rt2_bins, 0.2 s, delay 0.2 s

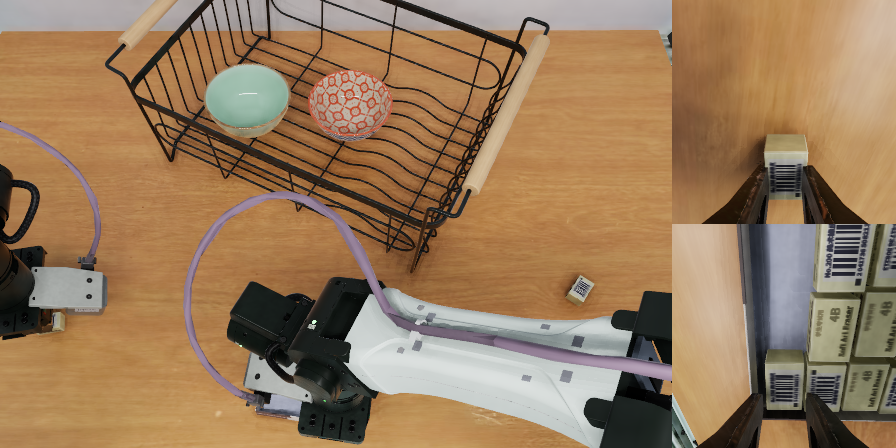R 154 -11 35, 1 1 -100, 99 -15 0, 25. L 260 349 24, -2 1 -100, -98 -18 1, 19. Camera 0 -9 721, 49 0 -87, 0 -100 0

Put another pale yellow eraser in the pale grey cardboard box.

0 128 125 138 131 127 123 189 124 114 147 127 128 125 222
